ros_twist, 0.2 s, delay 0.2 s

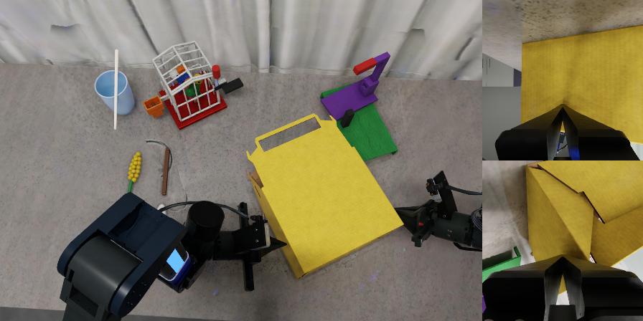R 349 -305 99, 40 73 -56, -54 67 50, 0. L 279 -66 95, 9 -93 -36, 100 9 0, 0. Camera 138 -3 873, 39 2 -92, 2 -100 -2

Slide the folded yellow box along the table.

right_twist: {linear: {x: -0.100, y: -0.089, z: -0.001}, angular: {x: 0.01, y: 0.01, z: -0.25}}
right_gripper: {position: 0.001}
left_twist: {linear: {x: -0.024, y: -0.078, z: 0.001}, angular: {x: 0.02, y: -0.01, z: -0.29}}
left_gripper: {position: 0.000}
